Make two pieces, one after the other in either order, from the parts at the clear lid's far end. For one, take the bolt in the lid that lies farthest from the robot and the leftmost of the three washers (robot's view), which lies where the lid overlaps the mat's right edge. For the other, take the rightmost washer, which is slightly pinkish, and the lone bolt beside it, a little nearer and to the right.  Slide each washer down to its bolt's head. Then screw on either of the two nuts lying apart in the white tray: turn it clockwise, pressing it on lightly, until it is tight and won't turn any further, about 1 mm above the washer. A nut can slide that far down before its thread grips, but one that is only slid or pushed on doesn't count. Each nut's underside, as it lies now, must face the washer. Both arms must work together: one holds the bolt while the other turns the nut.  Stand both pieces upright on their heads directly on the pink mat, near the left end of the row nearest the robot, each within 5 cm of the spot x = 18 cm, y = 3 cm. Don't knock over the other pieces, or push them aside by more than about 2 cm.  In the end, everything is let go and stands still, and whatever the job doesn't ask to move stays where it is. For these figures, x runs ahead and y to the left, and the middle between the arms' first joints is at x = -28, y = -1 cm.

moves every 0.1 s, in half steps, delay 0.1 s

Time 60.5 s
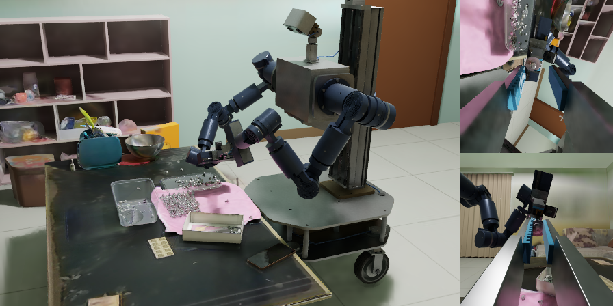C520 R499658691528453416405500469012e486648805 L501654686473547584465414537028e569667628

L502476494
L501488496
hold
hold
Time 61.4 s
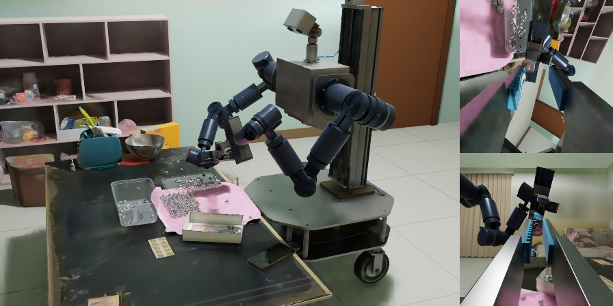C520 R499658691528453416405500469012e486648805 L499653684471550582467415540028e567665628

L454552457475498510500e486490508
L452562450469498508500e486488510
L454570440466500506500e483486511
L457574431461506507500e481484512
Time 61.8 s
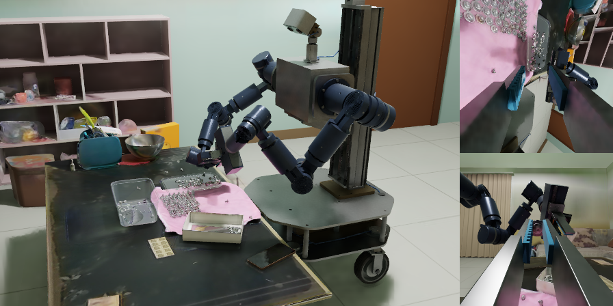C520 R499658691528453416405500469012e486648805 L489666674467564570473423558027e564662629

L465576427458510504500e480482514
L477574423455512500500e480482514
L487572420454516498500e482482515
L498568420455520494500e483482517
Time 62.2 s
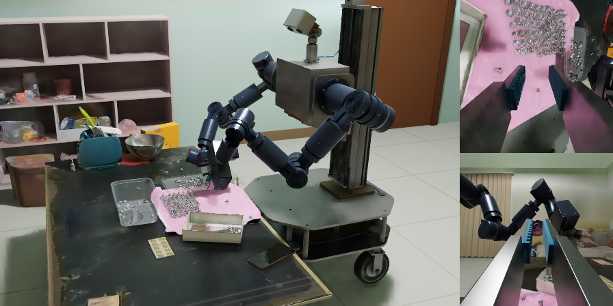C520 R499658691528453416405500469012e486648805 L482683657471583548481446582027e560659632

L508558422459522491500e484482515
L517550425461524490500e486482514
L521540431463526486500e486484514
L526530437467524486500e486482514
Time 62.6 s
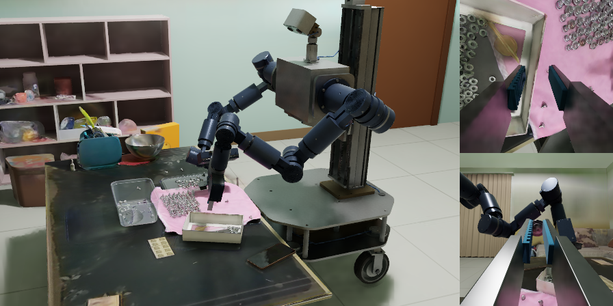C520 R499658691528453416405500469012e486648805 L485695640484596523496476597027e556655635

L525522445471524485500e489486513
L523516455476522485500e490486509
L520508463481516489500e493490508
L516504474488512491500e495494507
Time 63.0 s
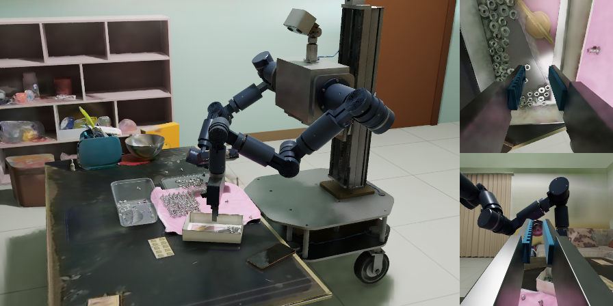C520 R499658691528453416405500469012e486648805 L490700629497600504512496599027e554651638

L509502486493508495500e497494503
L502500494e497498501
hold
hold
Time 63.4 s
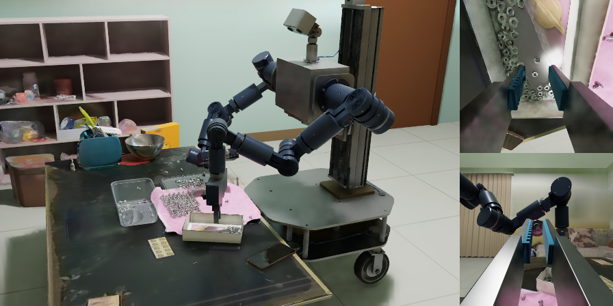C520 R499658691528453416405500469012e486648805 L492700626500600500517500599027e553651639

hold
hold
L500508500500500500488
L500514500501500498488
L497516501
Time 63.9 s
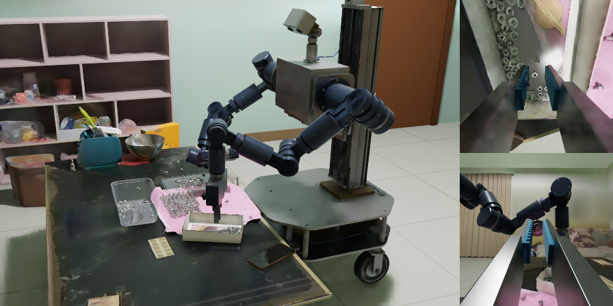C520 R499658691528453416405500469012e486648805 L492701626500600500517500599018e553651638

L497514501e506510479
L500512500e507512475
L501512498
L498510499
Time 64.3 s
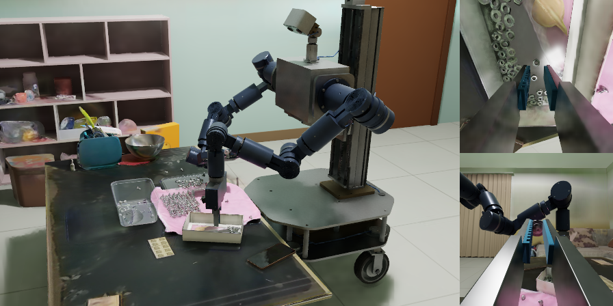C520 R499658691528453416405500469012e486648805 L491704626501600500517500599016e554652635

L500506500
L500506500e504506482
L500508500e504506478
L499508497
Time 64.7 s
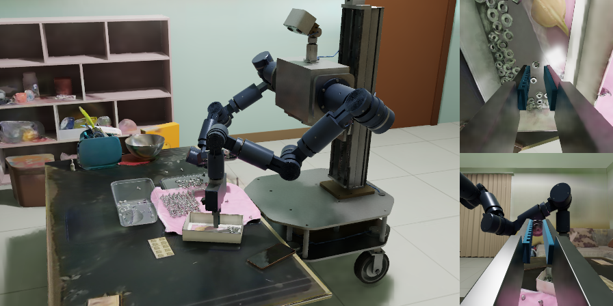C520 R499658691528453416405500469012e486648805 L491705626501600500517500599016e554653634

L498506499
L500506500
L500506500
L499504502e504504484
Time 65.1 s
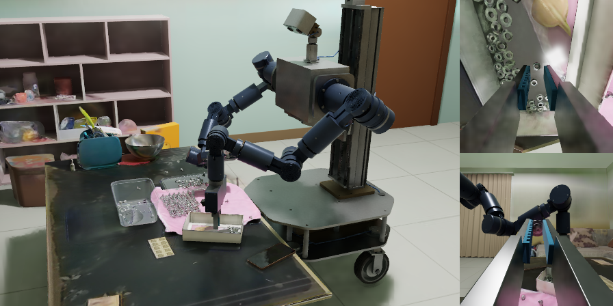C520 R499658691528453416405500469012e486648805 L491707626501600500517500599016e555653632

L499504502e503504480
L501506498
L500504500500502500500
L500502500
